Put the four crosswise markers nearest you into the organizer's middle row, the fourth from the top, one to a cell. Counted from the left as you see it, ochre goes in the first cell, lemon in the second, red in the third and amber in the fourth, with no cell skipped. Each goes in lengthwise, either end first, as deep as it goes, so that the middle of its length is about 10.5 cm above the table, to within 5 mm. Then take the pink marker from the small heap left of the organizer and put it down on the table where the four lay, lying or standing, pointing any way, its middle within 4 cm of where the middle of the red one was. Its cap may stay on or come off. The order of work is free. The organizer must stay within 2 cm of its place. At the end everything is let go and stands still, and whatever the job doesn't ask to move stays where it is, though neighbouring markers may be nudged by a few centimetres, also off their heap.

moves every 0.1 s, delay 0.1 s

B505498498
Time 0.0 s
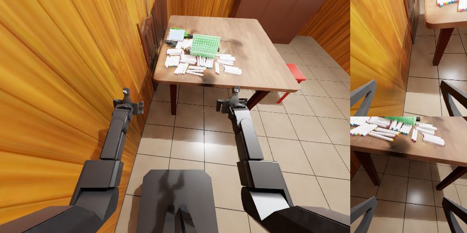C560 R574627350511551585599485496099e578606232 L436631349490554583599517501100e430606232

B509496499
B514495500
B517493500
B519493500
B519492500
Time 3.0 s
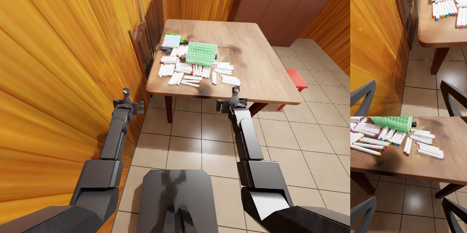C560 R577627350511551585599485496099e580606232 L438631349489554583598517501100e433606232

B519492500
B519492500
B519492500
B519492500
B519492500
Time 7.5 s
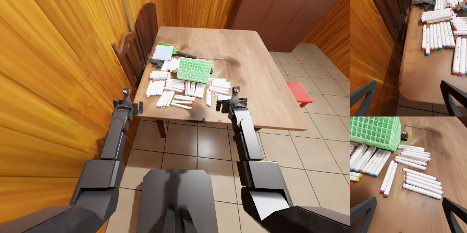C560 R574624354511551585599485496099e577604236 L435628353489554583598517501100e430603236

B519492500
B519492500
B519492500
B519492500
B519492500
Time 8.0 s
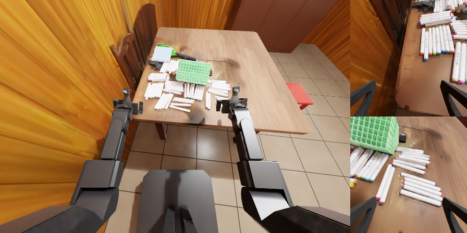C560 R577627352512551585599485495099e579607233 L438631352490554584599517500100e431606235

B519492499
B519492500
B519492500
B519492500
B519492500
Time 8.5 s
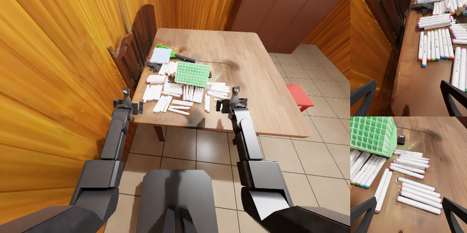C560 R579626347512551585599485495099e581605228 L441630347490554584599517501100e434605229

B519492500
B519492500
B519492500
B519492500
B519492500
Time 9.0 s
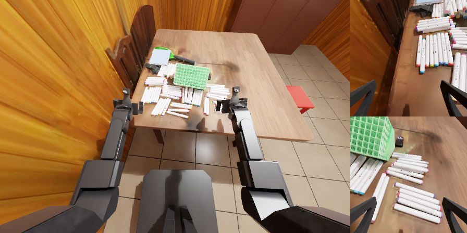C560 R576628353511551585599485496099e578607235 L437632352490554584599517501100e431607235

B519492500
B519492500
B519492500
B519492500
B518492500
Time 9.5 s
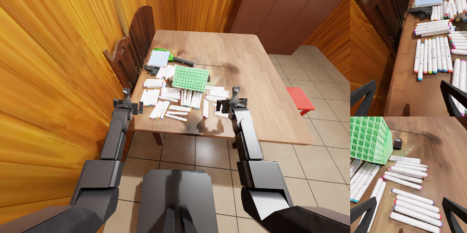C561 R577628351511551585599485496099e579607232 L438632350490554584599517501100e432607233

B518492500
B518492500
B519493500
B519493500
B519492500
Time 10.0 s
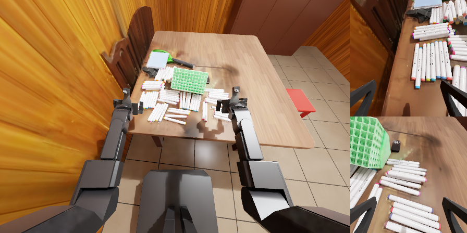C560 R578626352510551585599485497099e582605234 L440630350489554583598517502100e435605233

B519492500
B519492500
B519492500
B519492500
B519492500
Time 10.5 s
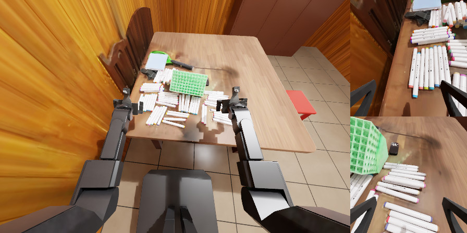C560 R579627353511551585599485496099e582607235 L440631353490554584599517501100e434606235

B519492500
B519492500
B519492500
B519492500
B519492500
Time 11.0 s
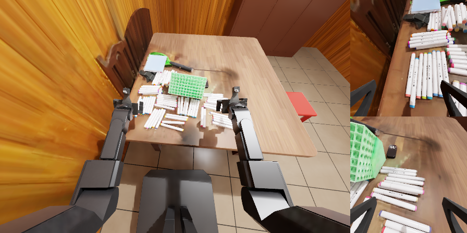C560 R573624354511551585599485497099e577603236 L435628353489554583598517502100e430603236

B519492500
B519492500
B519492500
B519492500
B519492500
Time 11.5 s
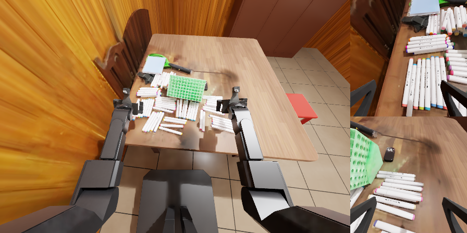C560 R575627354511551585599485497099e579607236 L437631352489554583598517502100e432606235

B519492500
B519492500
B519492500
B519492500
B519492500
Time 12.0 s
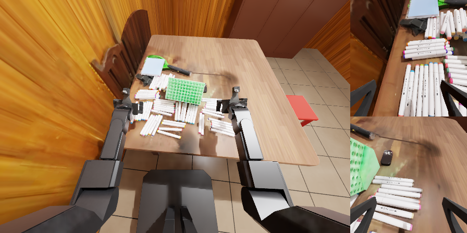C560 R576628352512551585599485495099e579607233 L438632352490554584599517501100e432607235

B519492500
B519492500
B519492500
B519493500
B519493500
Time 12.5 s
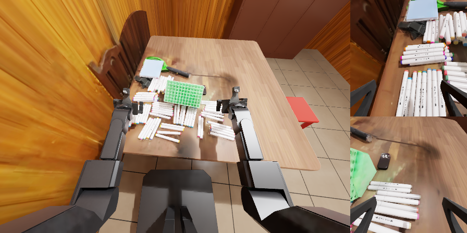C560 R574629349511551585599485496099e577608231 L436633349490554584599517501100e430608232

B519492500
B519492500
B519492500
B519492500
B519492500
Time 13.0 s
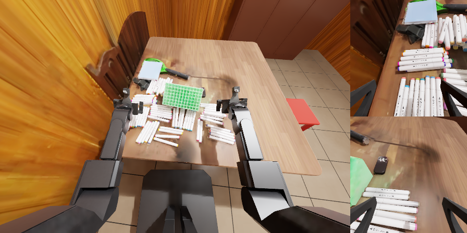C560 R579623354511551585599485496099e582602236 L441627353489554583598517501100e435602236

B519492500
B519492500
B519492500
B519492500
B519492500
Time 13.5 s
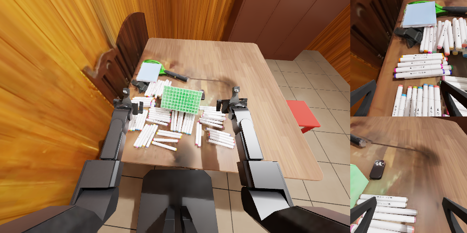C560 R576630354511551585599485496099e578610236 L437634354490554584599517501100e431609237

B519492500
B519492500
B519492500
B519492500
B519492500
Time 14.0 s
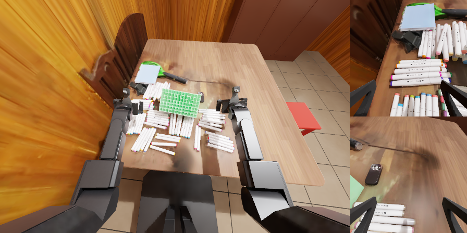C560 R576629351512551585599485495099e577608233 L437633353491554584599517500100e430608236

B519492500
B519492500
B519492499
B519492500
B519492500
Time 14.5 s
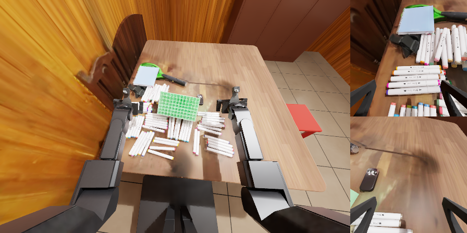C560 R575627351511551585599485496099e577606233 L436631351490554584599517501100e430606234

B519492500
B519492500
B519493500
B519493500
B518492500
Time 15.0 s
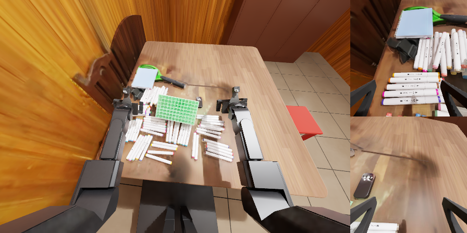C560 R575627351511551585599485496099e578607233 L437631350490554583598517501100e431606233

B514494500
B509495500
B505497500
hold
hold
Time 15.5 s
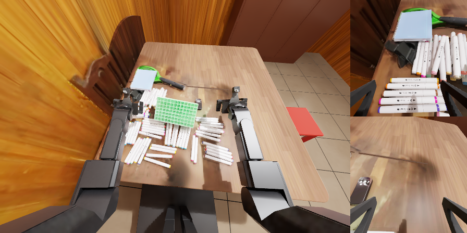C560 R576628352511551585599485497099e579607233 L437632350489554583598517502100e431606232

hold
L504501489499508500500
L509502478497516501500
L503504469497517503490
L503498471498518503490
L508497473498519502491
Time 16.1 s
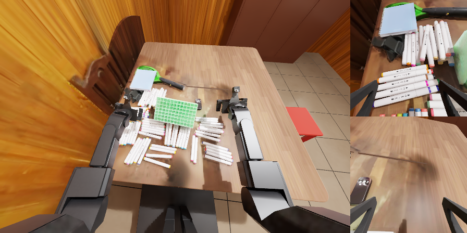C561 R574627349512551585599485495099e576607230 L440635339510559580596516476089e419603225

L509497473499519502500
L507499471498518502492
L508501471497518502495
L509499472498519502492
L509499472498519502495
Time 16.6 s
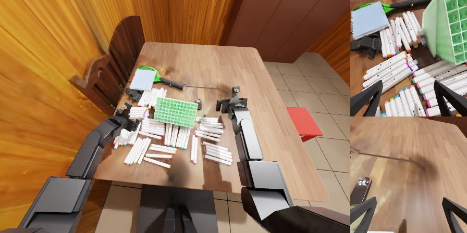C561 R574627349512551585599485495099e576607230 L445636326535562570582515445077e405596219

L509501471498519502492
L510502470497519501495
L510502470497519501492
L509501471497519502495
L509502470497519502492
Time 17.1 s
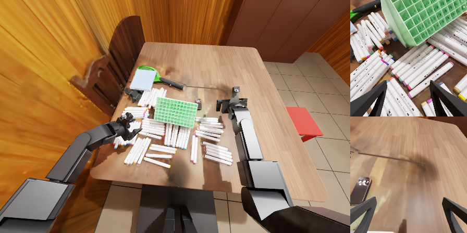C561 R574627349512551585599485495099e576607230 L449638312555566551559513420063e394588219

L510500471498519501495
L509500472498519502492
L509500473498519502495
L509499475498519502492
L509498477499519502495
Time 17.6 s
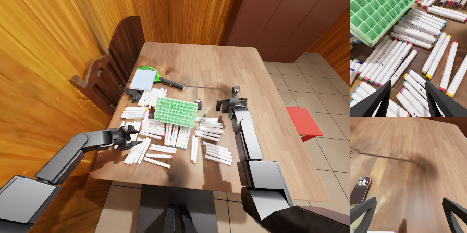C561 R574627349512551585599485495099e576607230 L455640296568569526529507405050e388582222

L509498477499519501492
L509498475498519501495
L509499476499519502493
L509499476499520502495
L509499476499519501488
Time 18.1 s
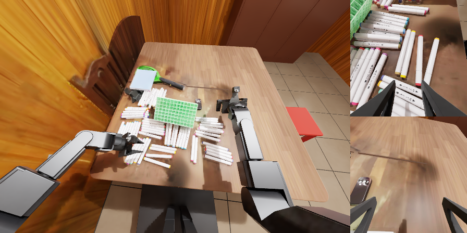C561 R574627349512551585599485495099e576607230 L459642281571570498495502400037e385579228

L508500479499517501491
L505498487499510500500
L504501491500509500500
L503504489500510501500
L505503489500509501500
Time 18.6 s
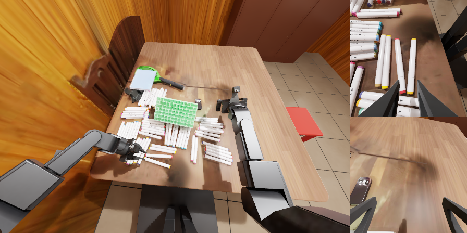C561 R574627349512551585599485495099e576607230 L462644273569570482475499403027e385579234

L502505495501505501500e497494511
L502505499e498495510
L496506499
L496507500
L496508501500501501500
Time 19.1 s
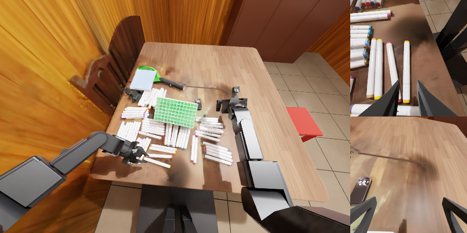C561 R574627349512551585599485495099e576607230 L464646271569570479470500405027e385578237

L497508501
L498507502
L499504501
L499501501
L500500502
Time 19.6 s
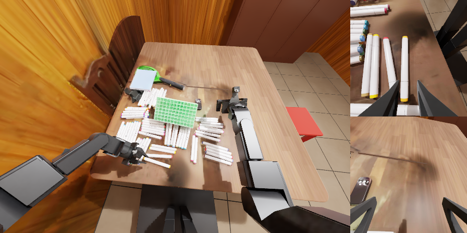C561 R574627349512551585599485495099e576607230 L463649271568570478470499405027e385578238

L500500502
L500500502
L499500502
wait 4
L501506501
L501511501
L500509500
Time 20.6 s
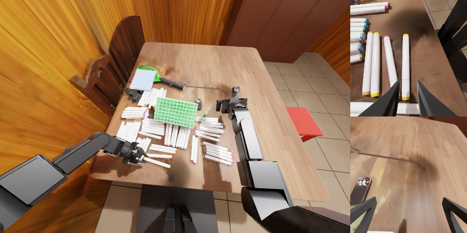C561 R574627349512551585599485495099e576607230 L462651272567571479470500405027e386578238

L503507500
L506507501
L506507500500499499500
L506507499
L504507498
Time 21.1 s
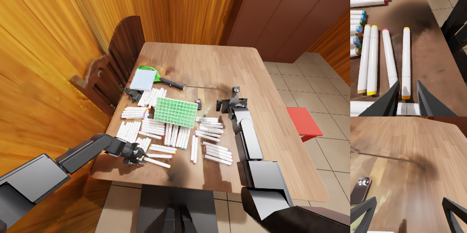C561 R574627349512551585599485495099e576607230 L462655272567571480470501404027e387579239

L505508497
L505505498
L505502499
L505500500
L505499500
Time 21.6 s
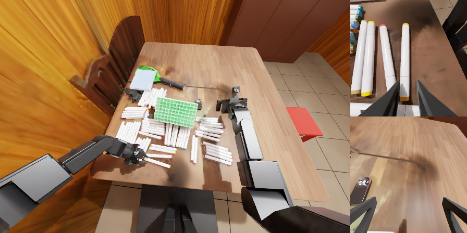C561 R574627349512551585599485495099e576607230 L462657272567571479471500404027e387580239

L505499500
L505499500
L504499500
L502499500
hold
hold
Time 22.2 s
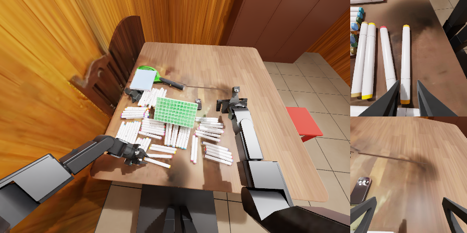C561 R574627349512551585599485495099e576607230 L463657272568571479470500404027e388580240

L501501500
L501502500
L500505500
L499506500
L499506499
L499506499
L499506499
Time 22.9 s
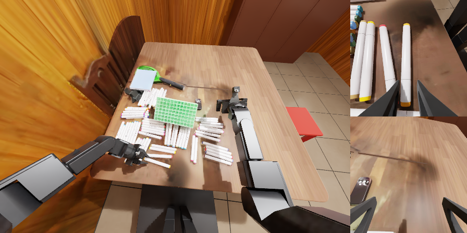C561 R574627349512551585599485495099e576607230 L463659272568570479470500404027e389581240

L499506499
L498506499
L498505499
L498505499
L498505499
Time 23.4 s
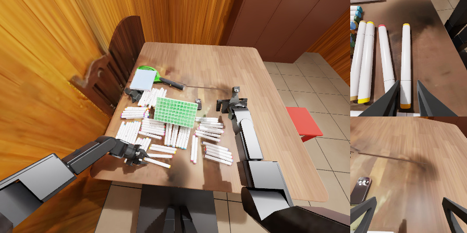C561 R574627349512551585599485495099e576607230 L463659272569570479470501405027e389581240

L498505499
L497505499
L497505499
L498505498
L498501499
L498497499
L499492500
L500489500
L500487501
L501486500
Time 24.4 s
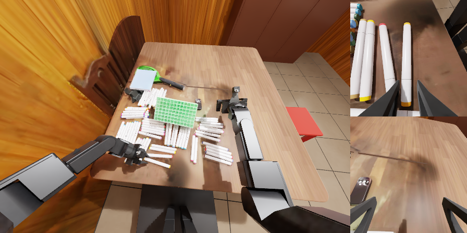C561 R574627349512551585599485495099e576607230 L464658272567571479471499404027e389581240

L500490500
L499494499
L498497498
L498497498
L498497498
L498497498
L498497498
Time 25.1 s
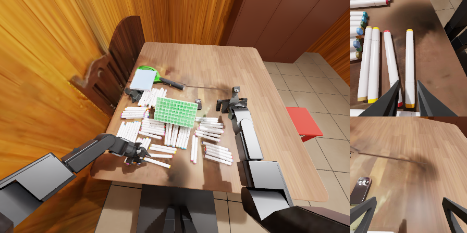C561 R574627349512551585599485495099e576607230 L465655273568570479470501404027e389581240

L497499497
L496500497
L497500498
hold
hold
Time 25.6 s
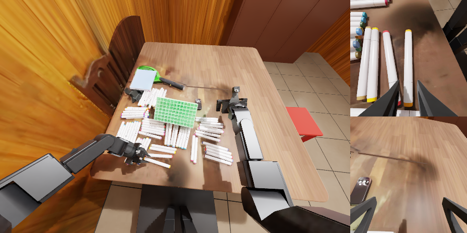C561 R574627349512551585599485495099e576607230 L464655272568571479471500404027e388581239

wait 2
L499502498
L498504496
L497506496
L497507497
L498506498
L498505498
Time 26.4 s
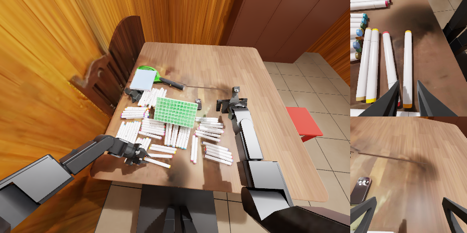C561 R574627349512551585599485495099e576607230 L465655272569570480471501404027e388581239

L499504498
L499503498
L499503498
L499503498
L499503499
hold
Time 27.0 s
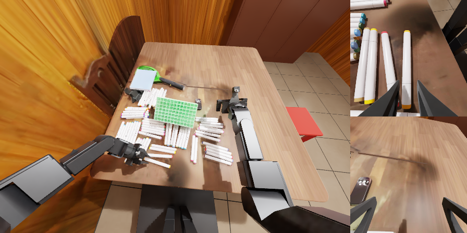C561 R574627349512551585599485495099e576607230 L465656271568570479470501405027e388581239

hold
hold
hold
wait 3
L501501501
L501503500
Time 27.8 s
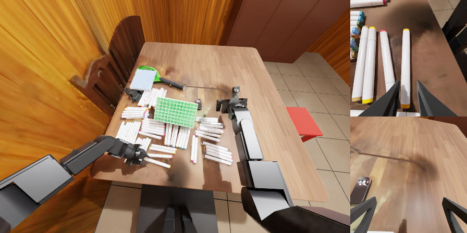C561 R574627349512551585599485495099e576607230 L464656271568570479470501405027e388581239

L500504499
L500504500
L500504500
L500505499
L499506498
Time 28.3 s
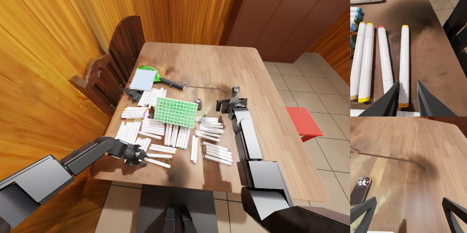C561 R574627349512551585599485495099e576607230 L463658271568571479470501404027e388581239

L500506498
L502503500
L503501500
L504499500
L504499500
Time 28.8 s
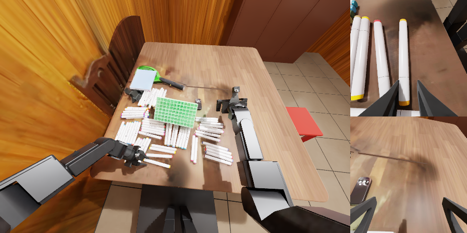C561 R574627349512551585599485495099e576607230 L462660270567571479471500404027e388581239

L504499500
L504499501
L504499500
L502499500
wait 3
L500499500500500500474
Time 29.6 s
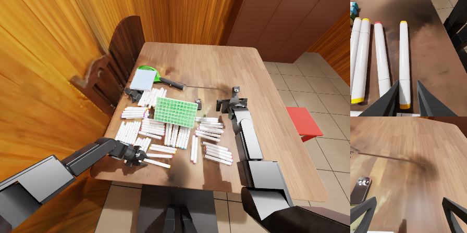C561 R574627349512551585599485495099e576607230 L463660270568571479471500404027e389581239

L500499500500500500474
L500499501500500500488
L500499500500500500489
L501499501500500500489
L501483501499498500490
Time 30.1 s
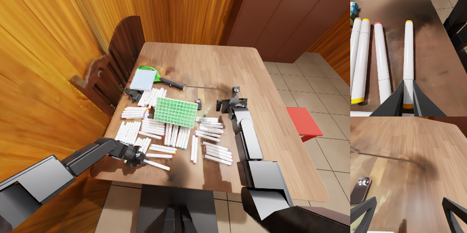C561 R574627349512551585599485495099e576607230 L463660270567571479470500404013e388581238

L501466502498497500490
L502463508497493500490
L502470508495490502490
L500479509493487504490
L504480510491486502490
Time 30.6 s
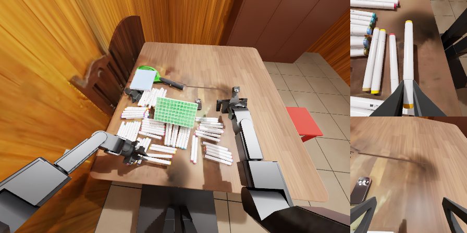C561 R574627349512551585599485495099e576607230 L463646274567572482487488402013e388581235

L508483509491486501490e499499498
L505486509491485503490e494494501
L502486505490487505490
L500483506490487505490
L500482507490487504490
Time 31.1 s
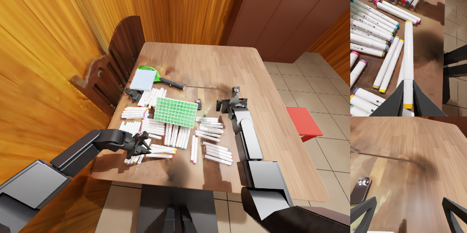C561 R574627349512551585599485495099e576607230 L469638280569572488517469407013e388582233

L501482506491488504490
L503481506491487504490
L503479506491487503490
L503479506492487503490
L503480507491487503490
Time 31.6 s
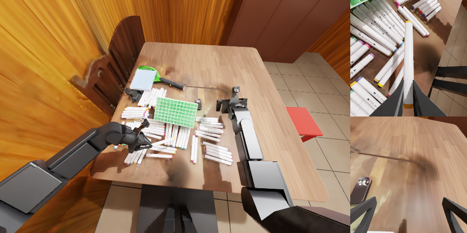C561 R574627349512551585599485495099e576607230 L470630285565576493544454423013e387581233

L507477507491487502490
L506478509492486502490
L511475509493486500490
L512475510492487501490
L512475510492487501490e504502515
